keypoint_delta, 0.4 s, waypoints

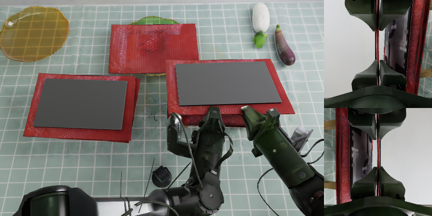R 185 611 293, -37 25 89, 1 -96 27, 3. L 107 611 293, 22 27 94, -1 96 -27, 3. Camera 813, -2 89 45, 100 2 0

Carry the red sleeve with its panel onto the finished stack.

R366488511506487507506495503 L366492513506484505506492501
